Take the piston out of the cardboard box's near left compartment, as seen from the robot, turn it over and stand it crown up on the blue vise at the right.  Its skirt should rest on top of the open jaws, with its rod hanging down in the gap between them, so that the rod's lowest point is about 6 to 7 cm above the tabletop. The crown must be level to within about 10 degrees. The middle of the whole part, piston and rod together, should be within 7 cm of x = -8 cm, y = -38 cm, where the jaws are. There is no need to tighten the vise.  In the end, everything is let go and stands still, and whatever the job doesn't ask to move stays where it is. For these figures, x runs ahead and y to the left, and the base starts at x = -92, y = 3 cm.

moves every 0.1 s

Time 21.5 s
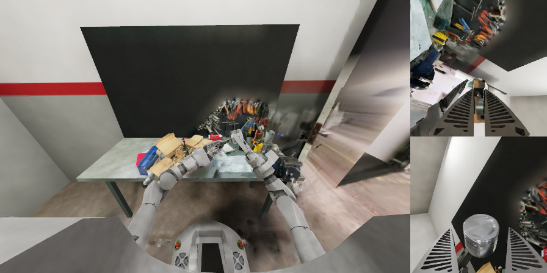C530 R546587393454454576553554565117e558604250 L525595387580477555456415528020e437600264 E500530

R496498507
R496498507
R497500505
R498501503
R499502503
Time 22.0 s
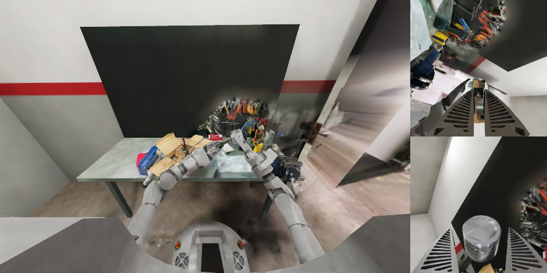C530 R546586395454454576553554565117e558604251 L525595387580477555456415528020e437600264 E500530

R499502502
R499501501
hold
hold
hold
hold
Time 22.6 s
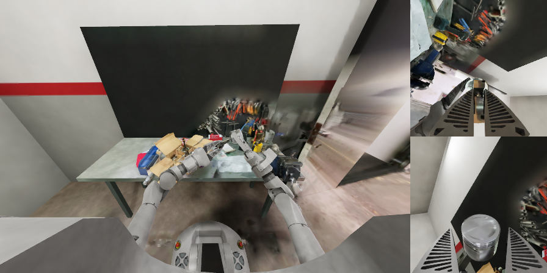C530 R545586395454455576553555565117e558603252 L525595387580477555456415528020e437600264 E500530

R500500500500499500460
R500500500500499500460
R501500500500500500460
R500499499500500500460
R500499499500500500460
